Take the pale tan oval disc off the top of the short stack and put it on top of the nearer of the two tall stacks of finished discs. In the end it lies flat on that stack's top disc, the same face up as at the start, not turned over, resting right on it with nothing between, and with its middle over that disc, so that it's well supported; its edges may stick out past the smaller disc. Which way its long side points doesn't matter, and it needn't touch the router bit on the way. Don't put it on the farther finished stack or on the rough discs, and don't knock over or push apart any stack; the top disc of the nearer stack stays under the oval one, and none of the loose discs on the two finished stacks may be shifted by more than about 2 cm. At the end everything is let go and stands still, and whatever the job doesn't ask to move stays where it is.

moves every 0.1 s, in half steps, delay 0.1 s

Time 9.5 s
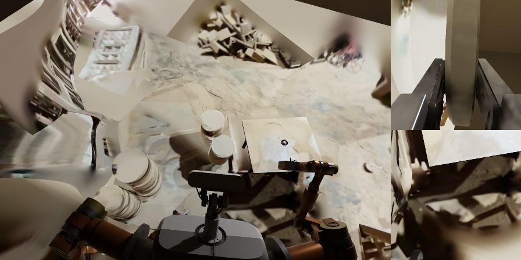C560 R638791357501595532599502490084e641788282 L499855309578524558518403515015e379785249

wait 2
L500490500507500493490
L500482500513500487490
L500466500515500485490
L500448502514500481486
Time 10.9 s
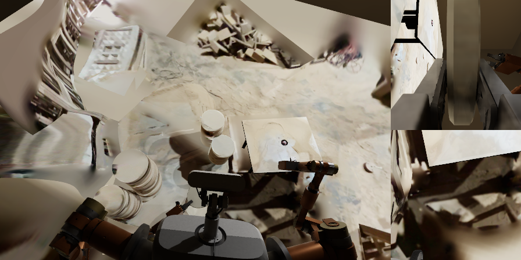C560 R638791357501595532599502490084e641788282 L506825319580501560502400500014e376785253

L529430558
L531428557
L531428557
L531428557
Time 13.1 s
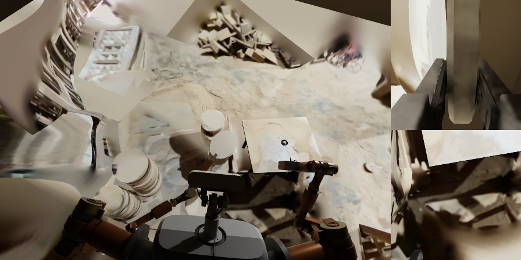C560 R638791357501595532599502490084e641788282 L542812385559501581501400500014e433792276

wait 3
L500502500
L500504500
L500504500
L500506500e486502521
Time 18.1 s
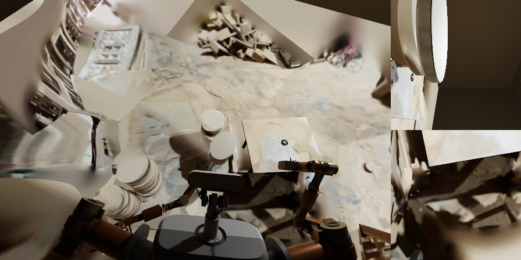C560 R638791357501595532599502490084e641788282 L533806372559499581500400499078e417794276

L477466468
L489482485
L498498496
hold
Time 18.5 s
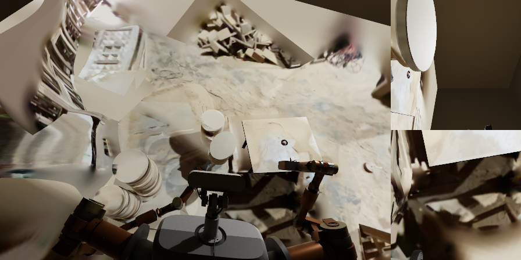C560 R638791357501595532599502490084e641788282 L529800367559499581500400499083e412794268

hold
hold
hold
hold
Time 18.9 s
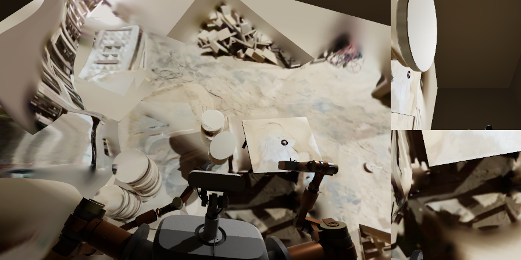C560 R638791357501595532599502490084e641788282 L529800367559499581500400499083e412794268

hold
hold
hold
hold
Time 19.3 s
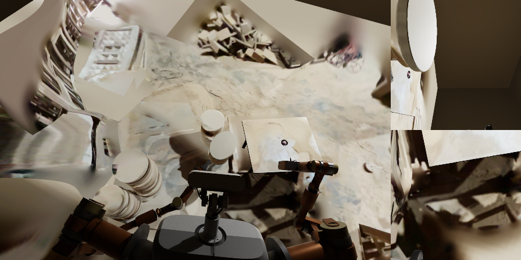C560 R638791357501595532599502490084e641788282 L529800367559499581500400499083e412794268

hold
hold
hold
hold
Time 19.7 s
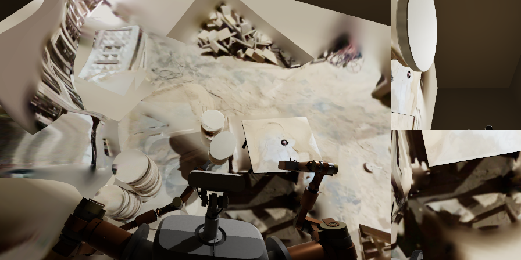C560 R638791357501595532599502490084e641788282 L529800367559499581500400499083e412794268

done
